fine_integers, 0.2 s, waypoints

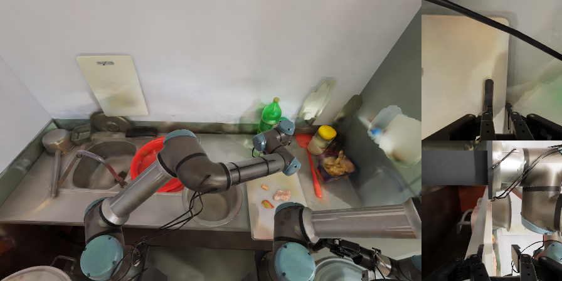R 120 -540 25, 37 93 0, 0 0 100, 46. L 510 -363 25, 0 -1 -100, 100 6 0, 21. Camera -111 -42 928, 66 2 -75, 3 -100 1
12038,-54010,2506,3909,20111,20114,4603,50978,-36276,2456,21499,22829,-40,2139

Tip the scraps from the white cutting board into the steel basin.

12139,-54006,2004,3882,20195,20086,4551,50767,-36395,2291,21487,22874,-38,0
